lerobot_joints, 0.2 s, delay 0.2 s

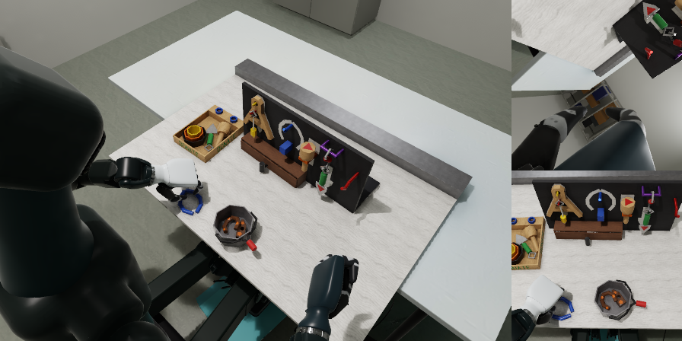R joints 13 -81 -6 -41 -79 4 6, 380 -352 255, 89 -8 -46, 34 78 52, 23, tips -6 71 200, 0 112 197, -12 80 139, -35 88 135, -57 99 133. L joints -29 39 -40 -39 64 11 -62, 364 160 40, 1 0 -100, 92 -39 1, 19, tips -15 87 186, -7 160 172, 5 111 123, 28 117 119, 51 127 115. Camera 28 -422 942, 47 43 -77, 67 -74 0
{"right_j1.pos": 12.6, "right_j2.pos": -81.0, "right_j3.pos": -5.7, "right_j4.pos": -40.9, "right_j5.pos": -79.1, "right_j6.pos": 4.4, "right_j7.pos": 6.4, "right_grip.pos": 24, "right_thumb_x.pos": -6.4, "right_thumb_y.pos": 70.7, "right_thumb_z.pos": 199.6, "right_index_x.pos": 0.1, "right_index_y.pos": 111.7, "right_index_z.pos": 196.8, "right_middle_x.pos": -12.1, "right_middle_y.pos": 80.2, "right_middle_z.pos": 138.6, "right_ring_x.pos": -34.9, "right_ring_y.pos": 88.4, "right_ring_z.pos": 134.7, "right_little_x.pos": -57.3, "right_little_y.pos": 99.3, "right_little_z.pos": 133.3, "left_j1.pos": -28.7, "left_j2.pos": 38.9, "left_j3.pos": -40.4, "left_j4.pos": -38.5, "left_j5.pos": 63.8, "left_j6.pos": 10.9, "left_j7.pos": -62.0, "left_grip.pos": 20, "left_thumb_x.pos": -15.4, "left_thumb_y.pos": 86.8, "left_thumb_z.pos": 185.5, "left_index_x.pos": -6.9, "left_index_y.pos": 159.7, "left_index_z.pos": 172.3, "left_middle_x.pos": 4.9, "left_middle_y.pos": 110.8, "left_middle_z.pos": 123.1, "left_ring_x.pos": 28.0, "left_ring_y.pos": 117.2, "left_ring_z.pos": 118.8, "left_little_x.pos": 51.2, "left_little_y.pos": 127.4, "left_little_z.pos": 115.0}

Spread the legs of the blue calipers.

{"right_j1.pos": 12.1, "right_j2.pos": -81.2, "right_j3.pos": -5.7, "right_j4.pos": -40.9, "right_j5.pos": -78.7, "right_j6.pos": 4.4, "right_j7.pos": 6.6, "right_grip.pos": 27, "right_thumb_x.pos": -6.5, "right_thumb_y.pos": 71.3, "right_thumb_z.pos": 199.5, "right_index_x.pos": 0.1, "right_index_y.pos": 111.4, "right_index_z.pos": 196.7, "right_middle_x.pos": -12.1, "right_middle_y.pos": 80.2, "right_middle_z.pos": 138.6, "right_ring_x.pos": -34.9, "right_ring_y.pos": 88.4, "right_ring_z.pos": 134.7, "right_little_x.pos": -57.3, "right_little_y.pos": 99.3, "right_little_z.pos": 133.3, "left_j1.pos": -27.5, "left_j2.pos": 38.7, "left_j3.pos": -41.2, "left_j4.pos": -36.7, "left_j5.pos": 64.4, "left_j6.pos": 9.9, "left_j7.pos": -59.6, "left_grip.pos": 18, "left_thumb_x.pos": -15.4, "left_thumb_y.pos": 86.7, "left_thumb_z.pos": 185.5, "left_index_x.pos": -6.9, "left_index_y.pos": 160.4, "left_index_z.pos": 172.5, "left_middle_x.pos": 4.9, "left_middle_y.pos": 110.8, "left_middle_z.pos": 123.1, "left_ring_x.pos": 28.0, "left_ring_y.pos": 117.2, "left_ring_z.pos": 118.8, "left_little_x.pos": 51.2, "left_little_y.pos": 127.4, "left_little_z.pos": 115.0}
